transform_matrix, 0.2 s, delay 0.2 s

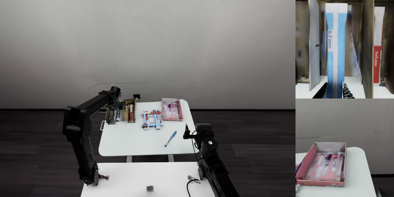R 239 -286 187, 97 3 -22, 0 -99 -10, 88. L 431 215 131, 31 2 -95, 5 -100 0, 17. Camera -87 -9 863, 64 0 -77, -4 -100 -3
right matrix: 0.225 0.003 0.974 0.239 -0.098 -0.995 0.025 -0.286 0.969 -0.101 -0.224 0.187; gripper: 0.088
left matrix: 0.950 0.053 0.306 0.431 0.049 -0.999 0.020 0.215 0.307 -0.004 -0.952 0.131; gripper: 0.017

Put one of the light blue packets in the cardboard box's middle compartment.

left matrix: 0.988 0.042 0.146 0.466 0.044 -0.999 -0.009 0.222 0.146 0.015 -0.989 0.054; gripper: 0.003
